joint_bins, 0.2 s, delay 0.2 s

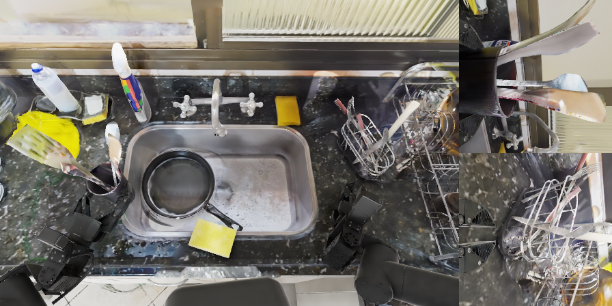R joints -53 -84 101 -138 -75 -30 -84, 395 -393 202, 75 -48 -45, -53 -85 0, 21. L joints -66 99 -118 -131 47 -42 25, 397 270 315, 93 -37 1, -37 -93 -1, 73. Camera 124 -2 1015, 44 -2 -90, -2 -100 1

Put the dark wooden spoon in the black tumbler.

128 128 128 128 128 128 128 52 129 131 126 133 127 122 133 119
